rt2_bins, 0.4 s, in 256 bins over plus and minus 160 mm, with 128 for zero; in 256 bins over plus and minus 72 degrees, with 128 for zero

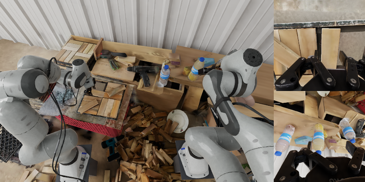R 348 -441 398, 47 0 -88, 1 100 0, 87. L 478 312 52, 0 0 -100, 95 -31 0, 57. Camera -173 -32 1104, 52 -1 -86, -4 -100 -2

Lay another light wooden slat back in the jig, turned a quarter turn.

0 128 128 128 128 128 128 0 138 146 115 128 128 131 90
